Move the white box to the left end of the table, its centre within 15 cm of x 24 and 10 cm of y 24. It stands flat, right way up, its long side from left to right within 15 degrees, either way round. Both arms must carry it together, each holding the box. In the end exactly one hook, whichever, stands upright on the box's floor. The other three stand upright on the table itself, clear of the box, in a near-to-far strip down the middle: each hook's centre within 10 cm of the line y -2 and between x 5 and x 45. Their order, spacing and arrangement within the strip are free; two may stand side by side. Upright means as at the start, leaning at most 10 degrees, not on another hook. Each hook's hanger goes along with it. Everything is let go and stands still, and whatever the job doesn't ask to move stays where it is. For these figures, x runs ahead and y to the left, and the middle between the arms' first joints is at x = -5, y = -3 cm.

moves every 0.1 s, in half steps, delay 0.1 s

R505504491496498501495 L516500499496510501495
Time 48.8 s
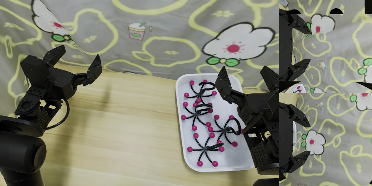C569 R572628322499526597600500501108e567658195 L458636338528529592596499471108e427662214

R511506480494494501495 L534502498494520501495
R521504468492492501485 L551498502492530501487
R528510461488492502487e541490489 L567502501488540504489
R535512454486490502478e552488485 L574500504489544506483e435470594
R550514445486490500483 L578500503487546506487e433460598
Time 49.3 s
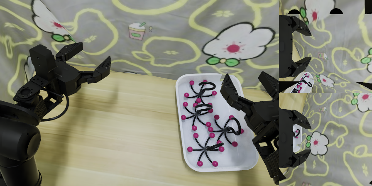C569 R574631315490534594600503509094e572657193 L471636337550536578585497447095e420659227

R549518443486490500477 L572504506487544508483
R545524442484490501484 L576500504489546508488
R541530444484492501479 L579502501489548510483
R542530446484494499486e551468439 L580502503490546512488
R536536447486496500482e546460423 L580504503490546514483
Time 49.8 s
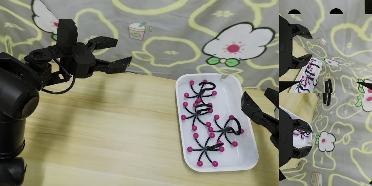C569 R582637301480546587598507520064e582652186 L491637336574548547556494417072e408646250

R542538448486498498488 L581504501490548514488e488414597
R532546450486498500486 L582508503492548513483e506412594
R531544454488500500491 L584512502494546515487
R527550455488504500490e506452414 L593526501495542517484
R525548457490504500493e502448416 L602536501495538517489
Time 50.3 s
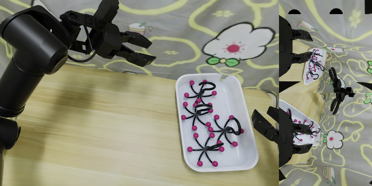C569 R590647289478554581598509520043e587643167 L515639335580560507514492401048e412627274

R523554458490506500493 L597550500496528515489
R520556462492508501500 L591558501498518512493
R513556467494510503500 L581564499497508509495
R513556469494512503500 L575568500497502507500
R509552472494512503500e476470455 L569572503497496505500
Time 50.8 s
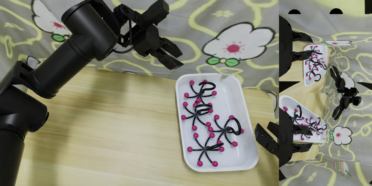C569 R596658281484558580599509513037e583636153 L536652335574566494500491400037e429622283

R508546476496510503500e483466458 L569572499497492505500
R505540479496506501500 L554562497499492504500
R505530483496506501500 L542548497
R503516491 L520526501
R502506498e503490493 L506512499
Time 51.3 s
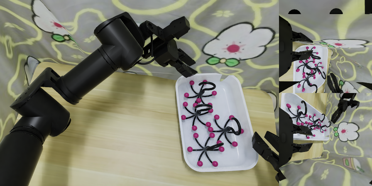C569 R598666276489560579599510506037e578631146 L549665335573568496505490401036e442625282

Re505490495
hold
hold
hold
R497520507 L506520501
R494538513500502500500 L514540500
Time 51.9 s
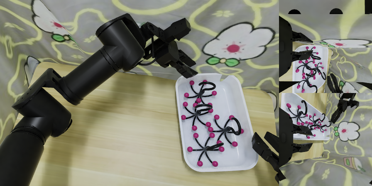C569 R598667277489560579599510506037e579630145 L550667335573568497505490401036e443626282

R490548514 L515552495
R490544516e515496504 L513550496
R492542515e519494505 L512544498e516498499
R494542511 L512544498e514494502
R495524505500500502463 L504526501498502502463
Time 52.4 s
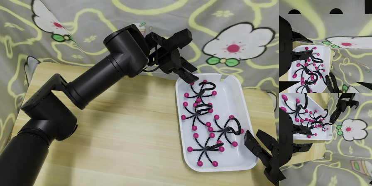C569 R597677280490560579599510505037e581630146 L554677335573568497505490401036e446627280

R496506503500500502463 L500508502498502502463
R500500500500500500473 L500496502500500500473
R500500500500500500492 L500498500500500500491
R500500500500500500492 L500498500500500500491
R500500500500500500492 L500498500500500500491
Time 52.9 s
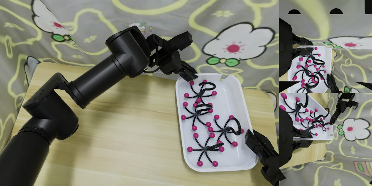C569 R596679281490560579599511505009e581631147 L554680335572569496505489401009e447626281

R500480500 L500478500
R500458500 L500456500
R503444504 L503440504
R503444504e519492503 L503440504
R503466504e516492501 L502462502
R502486502 L502482502
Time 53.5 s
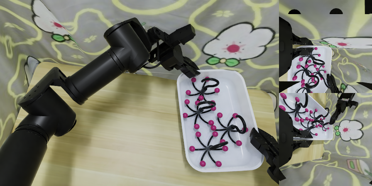C569 R596671281490560579599512504009e583630147 L554671335572569496505489401009e446624282

hold
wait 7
R486498511500494500492 L480498503500496500491
R473498521500490500492 L459498507500492500491
R453496536500484500492 L425498511500484500491
R439496547500478500492 L403498512502478500491
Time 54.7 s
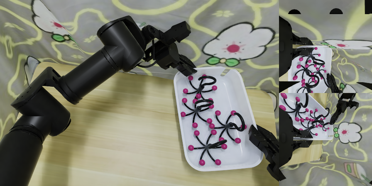C569 R593669283486560579599511509009e587631150 L548669336572569499509489401009e440625281

R428494555500474500492 L386494511502474500491
R422496556500474500492 L380496510502472500491
R417494559500472500492 L375494507502472500491
R416496557500472500492 L375496505502472500491
R414496557500472500492 L377494502502472500491
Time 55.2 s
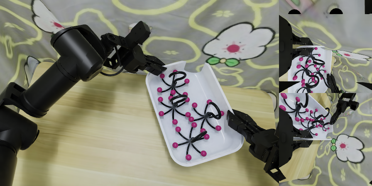C569 R575668297469560574594510531009e599634166 L519668337571569515531489406009e416633272

R410498556500472500492 L376496499500472500491
R408496556500472500492 L375496495500470500491
R406498554500470500492 L375498491502470500491
R403498553500470500492 L374498489502470500491
R399498549500470500492 L374500485500470500491
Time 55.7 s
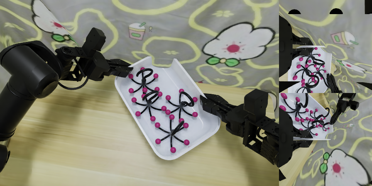C569 R552667310452560564584510553009e607637190 L488667336565569532553489416009e398637255

R395498548500470500492 L373500481500470500491
R392498547500470500492 L372500477500470500491
R390500543498470500492 L374502473500468500491
R387500541498468500492 L375502470500468502491
R383502540500468500492 L375504466502468502491e470490392
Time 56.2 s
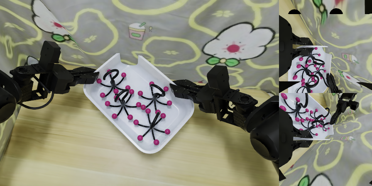C569 R526667321437560549567511573009e603639216 L458667330555569547573488432009e387639232

R378502537500468500492 L374504462502468502491e475486389
R375502529500468498492 L375506456500468502491
R375502527500468498492 L379506453500468500491
R372504524500470500492 L380506451500468500491
R371506520500470500492 L382508447498468502491
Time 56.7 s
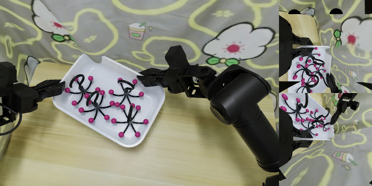C569 R496668330426560530545511589009e590636240 L428667320540569561588489454009e385638206

R373506515500470500492 L387510444498468502491
R374506513500470500492 L393510443500468502491
R386516509500472500492 L404520447500472502491e528480414
R396526507500476498492 L415530451500476502491e528478426
R431538501500484498492 L443542465498484500491
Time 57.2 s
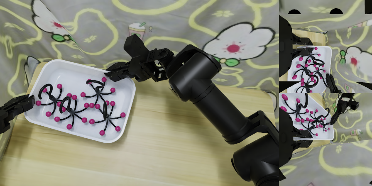C569 R467671333420560512522511597009e572632256 L403670307524568569597489478009e392637184

R461544498500490498492 L468548479498490500491
R486538498e491492508 L488542490
R493530497e501490508 L495534495
R500514500502500500522 L498518498498500500521
R498510498502500500522 L497514496498500500521
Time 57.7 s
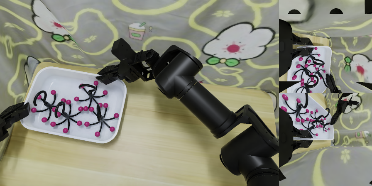C569 R460679334420560507517511598011e564629259 L397678304519568570598490483010e396635178

R498506498500500500519 L499510496498500500519
R498502500500500500508 L499512494498498498508
L497510494
L497510494
L497506496
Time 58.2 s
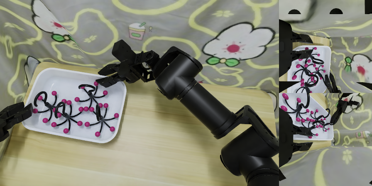C569 R460679333420560507517511598030e564629259 L397678304520568570598489483029e396635177

L499504496
hold
hold
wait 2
R500480500 L500478500
R500458500 L500456500
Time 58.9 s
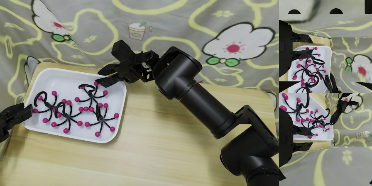C569 R460679333420560507517511598030e564629259 L398679303520569570598489484029e396635178

R500430502 L497426507503500504505
R503416504 L497410507503500504505
R500406502502498500507 L497400509505502503507
R498404500502498500507e515456526 L497398509505504503500
R491404485506496499510e514454524 L516400511507512507507
